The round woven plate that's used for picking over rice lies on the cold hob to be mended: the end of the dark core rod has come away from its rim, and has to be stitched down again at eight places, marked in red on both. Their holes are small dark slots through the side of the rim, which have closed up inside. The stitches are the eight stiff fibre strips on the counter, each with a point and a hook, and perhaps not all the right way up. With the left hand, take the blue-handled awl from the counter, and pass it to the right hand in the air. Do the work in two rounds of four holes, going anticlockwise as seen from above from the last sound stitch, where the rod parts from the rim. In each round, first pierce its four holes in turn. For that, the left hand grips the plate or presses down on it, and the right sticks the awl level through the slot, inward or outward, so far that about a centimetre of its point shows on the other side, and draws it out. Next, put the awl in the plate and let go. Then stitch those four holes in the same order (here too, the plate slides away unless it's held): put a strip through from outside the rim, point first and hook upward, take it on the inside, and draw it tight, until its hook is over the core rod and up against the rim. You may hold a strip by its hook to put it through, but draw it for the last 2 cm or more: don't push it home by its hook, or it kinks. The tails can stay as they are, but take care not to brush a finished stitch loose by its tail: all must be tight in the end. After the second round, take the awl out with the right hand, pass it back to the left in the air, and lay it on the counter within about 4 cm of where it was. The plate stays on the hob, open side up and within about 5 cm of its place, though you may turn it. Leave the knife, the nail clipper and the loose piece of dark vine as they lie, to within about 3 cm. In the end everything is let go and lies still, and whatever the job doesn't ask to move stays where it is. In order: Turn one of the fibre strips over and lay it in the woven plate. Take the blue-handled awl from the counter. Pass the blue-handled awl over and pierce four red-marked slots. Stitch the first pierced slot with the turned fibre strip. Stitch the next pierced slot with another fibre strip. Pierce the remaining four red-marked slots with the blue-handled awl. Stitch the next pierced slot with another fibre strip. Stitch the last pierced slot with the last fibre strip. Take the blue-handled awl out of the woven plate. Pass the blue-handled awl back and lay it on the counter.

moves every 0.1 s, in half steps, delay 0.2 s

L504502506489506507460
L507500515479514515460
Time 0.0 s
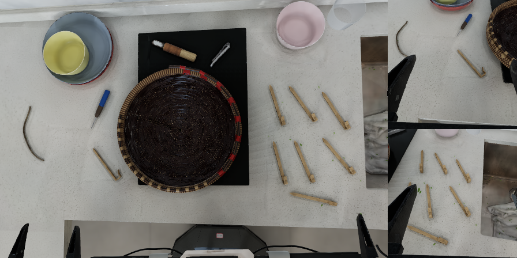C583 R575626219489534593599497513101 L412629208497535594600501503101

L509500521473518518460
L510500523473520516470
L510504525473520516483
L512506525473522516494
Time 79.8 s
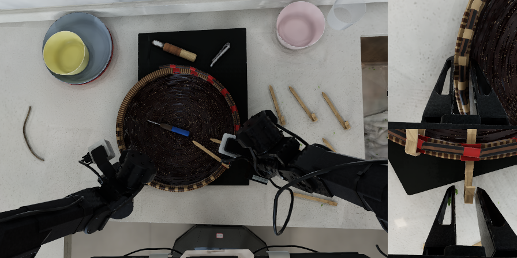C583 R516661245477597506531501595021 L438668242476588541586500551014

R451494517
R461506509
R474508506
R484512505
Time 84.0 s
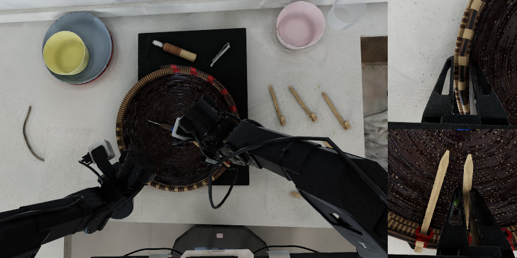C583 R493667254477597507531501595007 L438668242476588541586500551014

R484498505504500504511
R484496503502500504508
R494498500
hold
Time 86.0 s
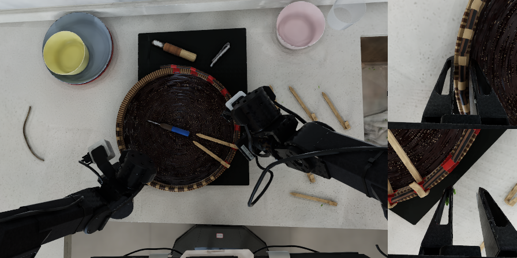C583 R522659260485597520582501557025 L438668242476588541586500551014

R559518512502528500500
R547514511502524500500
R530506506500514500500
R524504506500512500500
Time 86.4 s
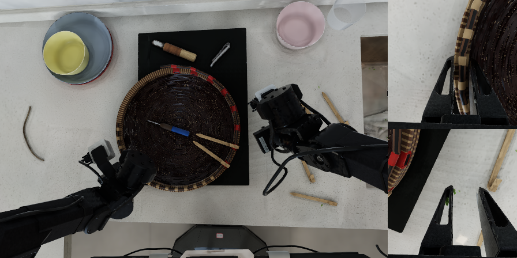C583 R531663262489597523590501543025 L438668242476588541586500551014

R524506506502512500500
R524506506502512500500
R522504506500510500500
R518502505502510500500
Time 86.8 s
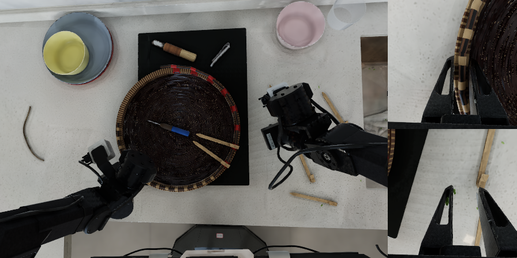C583 R535664263490597523593501536025 L438668242476588541586500551014

R518504505502510500500
R518504503500508500500
R518504505500508500500
R512502505
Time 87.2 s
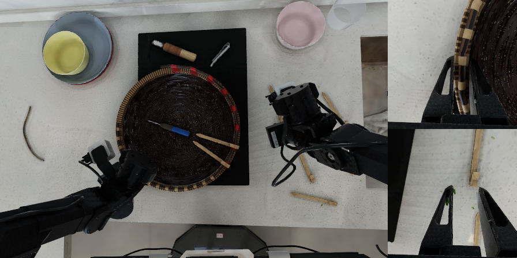C583 R538665263492597524595501531025 L438668242476588541586500551014

R506500502
hold
hold
R504526502
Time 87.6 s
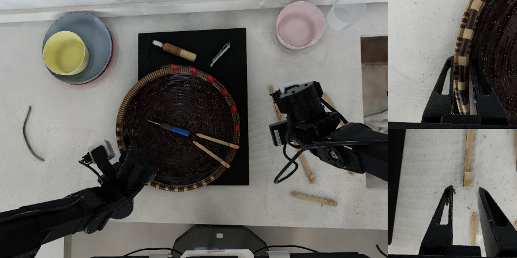C583 R539666264492597525596501529025 L438668242476588541586500551014

R504554502
R506560496
R507552492
R504530496
R502516498
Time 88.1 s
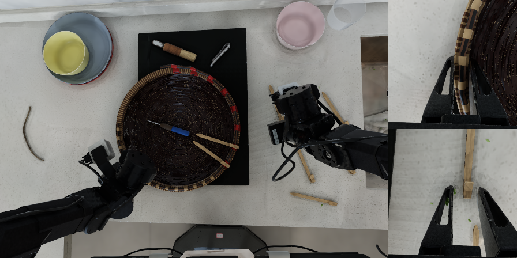C583 R539674264492596525596501528025 L438668242476588541586500551014

R502508498500500498474
R502504498500500498474
R500502498500500500487
R502502500500500500493
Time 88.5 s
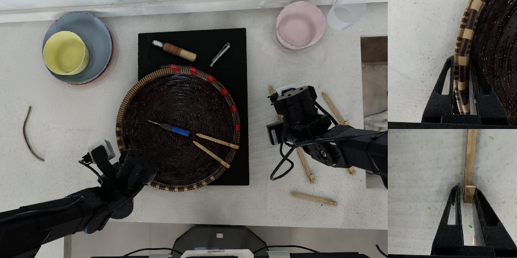C583 R539675264492597525596501528007 L438668242476588541586500551014

R502502500500500500493
R500502498500500500493
R500462498500498500493
R502420498500496500493
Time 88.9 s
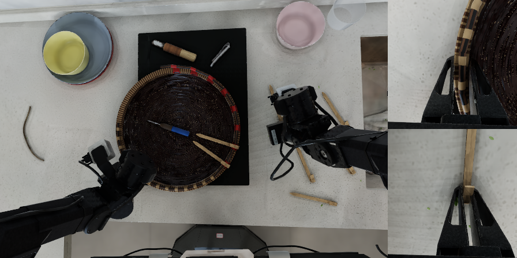C583 R539675264492596525596501528007 L438668242476588541586500551014

R500424504502482500493
R495446514508468505493
R500478506504464504493
R504492498502464500493
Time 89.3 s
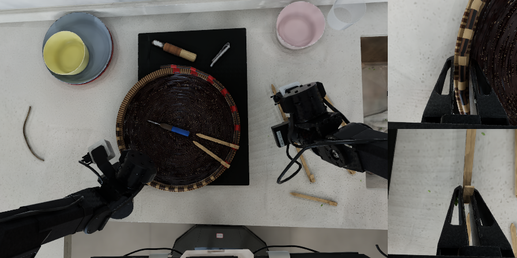C583 R539666264489597524592500540007 L438668242476588541586500551014

R508494497500464500493
R504494496500464502493
R506494498502466500493
R506494500502464500493
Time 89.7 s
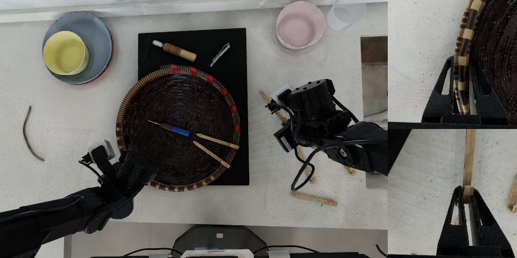C583 R540665263483597519577501564007 L438668242476588541586500551014

R506494498500464500493
R506494498500464500493
R504494500502464502493
R504496500500464502493
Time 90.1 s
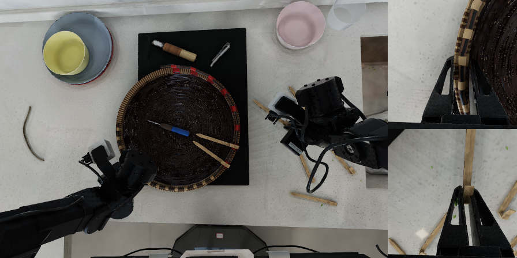C583 R541665261478597514553500585007 L438668242476588541586500551014

R504496500500464500493
R504496502500464500493
R504498500500464500493
R504498500500464500493
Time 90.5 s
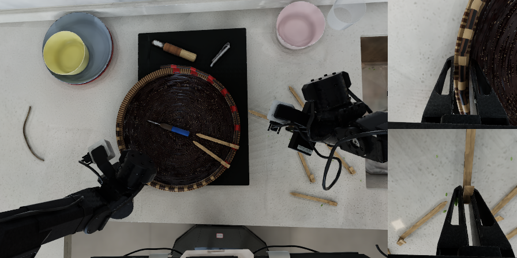C583 R541664261475596508531500595007 L438668242476588541586500551014

R504498498500464500493
R504498498500464500493
R496500500500478500493
R490502503500492500493
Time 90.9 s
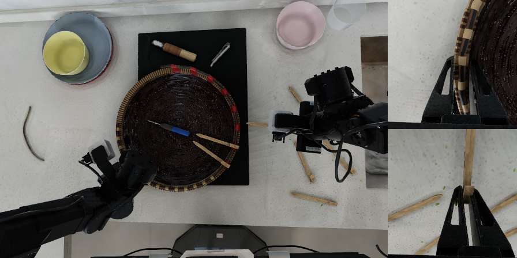C583 R542664260474597502504499600007 L438668242476588541586500551014

R484502503
R486502501500496502493
R490500501
R496500502
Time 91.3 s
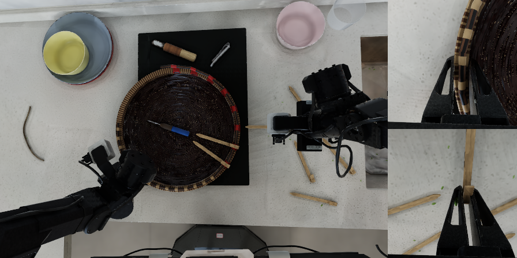C583 R541665260474597501501500600007 L438668242476588541586500551014

hold
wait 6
R490498501
R480498503
R474498500
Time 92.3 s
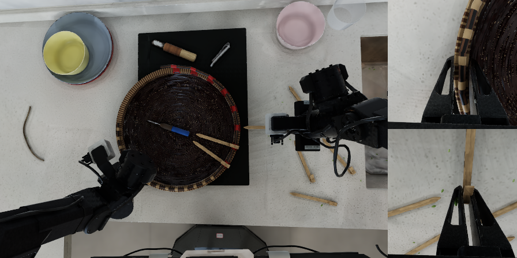C583 R540665261473596501500499600007 L438668242476588541586500551014

R474500498
R466502498
R458502501
R446502500
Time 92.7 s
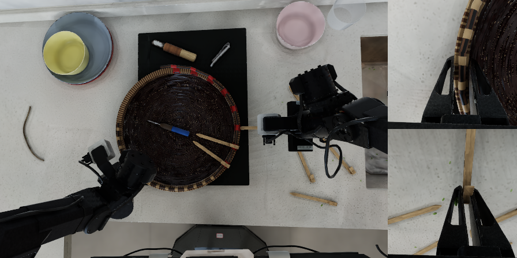C583 R534665260474597500500500600007 L438668242476588541586500551014

R440502500
R442502498
R444502498
R462502499
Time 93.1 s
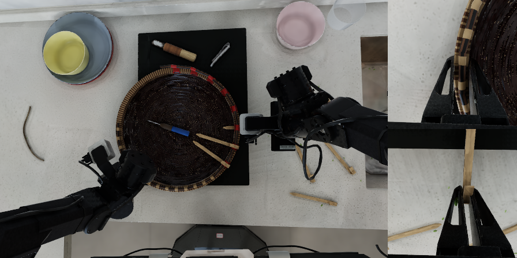C583 R524665261474596501500499600007 L438668242476588541586500551014

R480502501
R496502500498502498515
R498500500500502498515
R500500500500500500512
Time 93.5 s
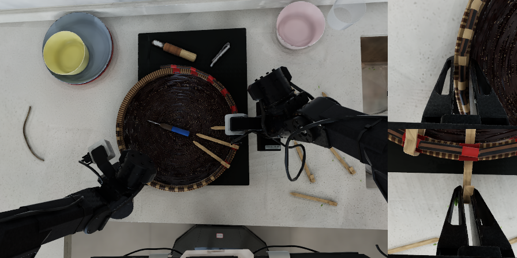C583 R520665261473596500500500600009 L438668242476588541586500551014

hold
hold
hold
hold
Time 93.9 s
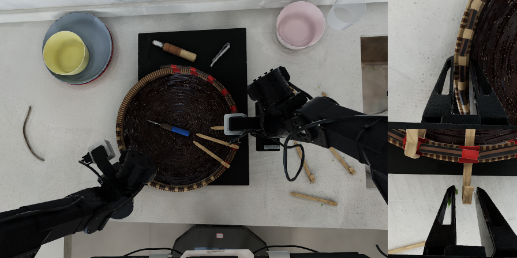C583 R519665261473596500500499600021 L438668242476588541586500551014

R490468499
R478434500
R454442505
R443466506
R448494500
R458506495
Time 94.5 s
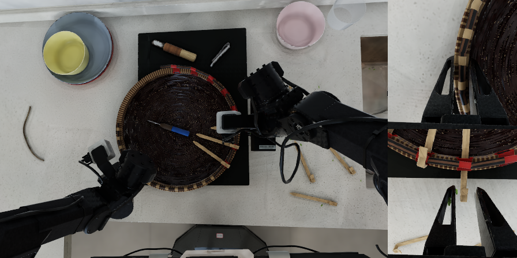C583 R512656261473596501501499600021 L438668242476588541586500551014

R472506496
R480512497
R488518499
R490520499
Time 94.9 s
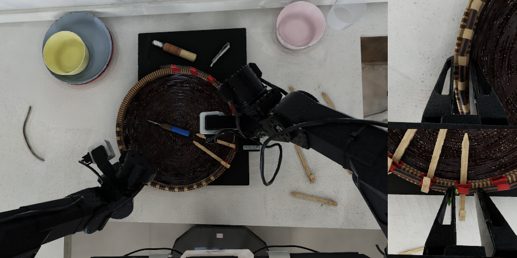C583 R507657260473596500500500600021 L438668242476588541586500551014

R490518499
R490518499
R490518499
R492516499
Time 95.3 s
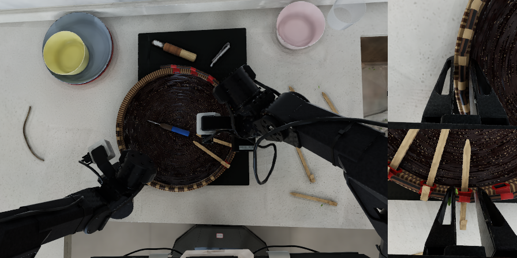C583 R505659260473596500500500600021 L438668242476588541586500551014

R494510500
R498506500
R498502500
hold
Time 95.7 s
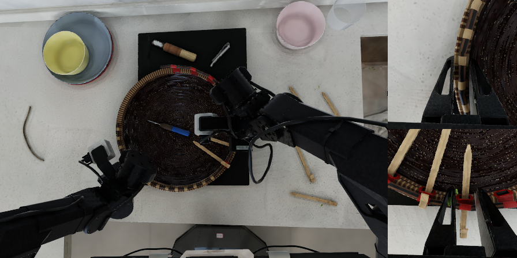C583 R505661260474596500500500600021 L438668242476588541586500551014

hold
R498522500
R498544500
R502542496
R504528494
R504510498498498498478
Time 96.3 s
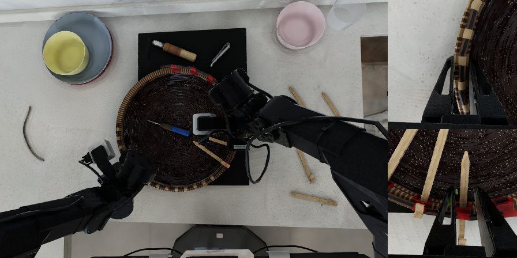C583 R503666260473596500500500600021 L438668242476588541586500551014

R502502502500500498478
R502500502500500500491
R502500500500500500493
R502500500500500500493
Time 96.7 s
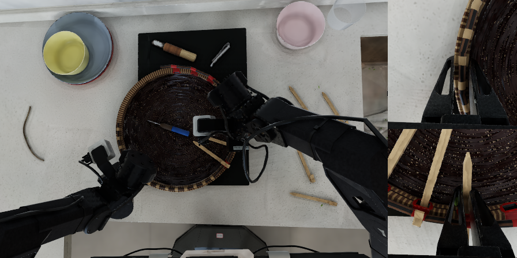C583 R503667260473596500499500600007 L438668242476588541586500551014

R502500500500500500493
R490500501
R480500501
R470500500
R466500500
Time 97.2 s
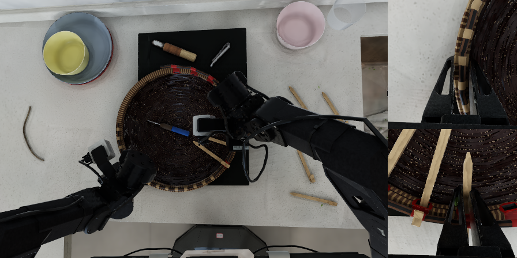C583 R503667260474597500500500600007 L438668242476588541586500551014

R466500500
R468502500
R468502500
R466500500
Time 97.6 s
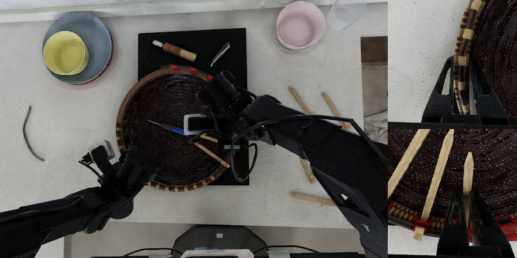C583 R497667261474597500500500600007 L438668242476588541586500551014

R472500498
R478500498
R484500499
R484500499
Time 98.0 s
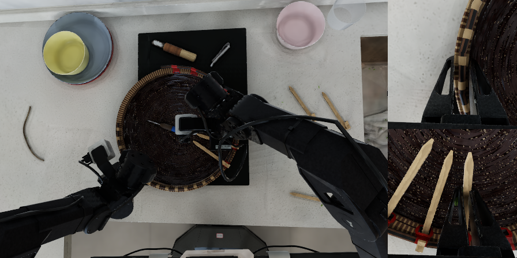C583 R494667261476597500500500600007 L438668242476588541586500551014

R484498499500498504514
R484498499502498504511
R486498499502500504508
R494500498
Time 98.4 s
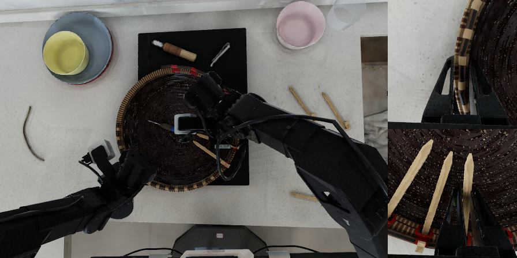C583 R493667261475597500500500600017 L438668242476588541586500551014

hold
hold
R500482498
R500462498
R530444504500508500509
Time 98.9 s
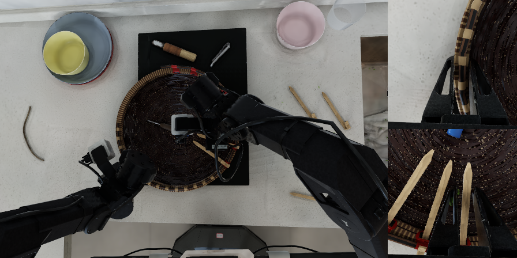C583 R492667260474597500500500600017 L438668242476588541586500551014

R559430512502518502508
R579446512502528502505
R585466516504536502500
R557480512504524502500
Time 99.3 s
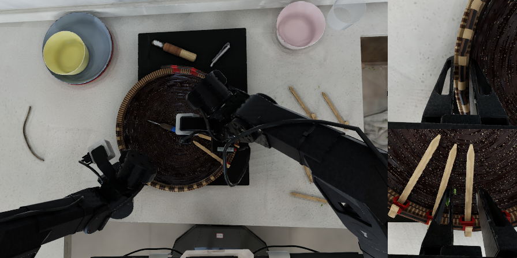C583 R500658260475597501509502600025 L438668242476588541586500551014

R558488508504524500500
R565492511502530502500
R554492506500522500500
R557494512504524500500
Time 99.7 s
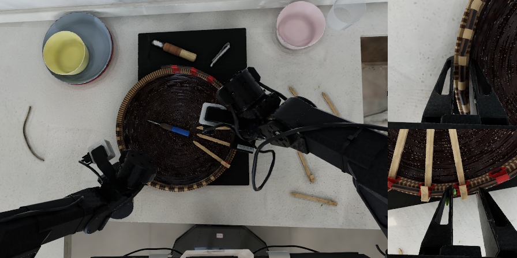C583 R511658261475597506528501596025 L438668242476588541586500551014

R565498511504530502500
R558500504500524500500
R562500508502524500500
R565504511504528502500
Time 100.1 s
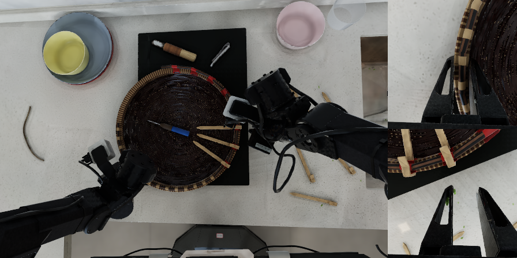C583 R523659262478597510544501590025 L438668242476588541586500551014

R562506504502524500500
R566506509502526500500
R570508509502530500500
R564508506500526500500
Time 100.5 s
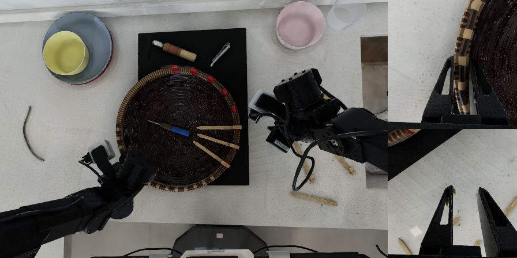C583 R533661264478597514557501582025 L438668242476588541586500551014

R564506506500524500500
R564506508502526500500
R562508508502526500500
R538504505502514500500
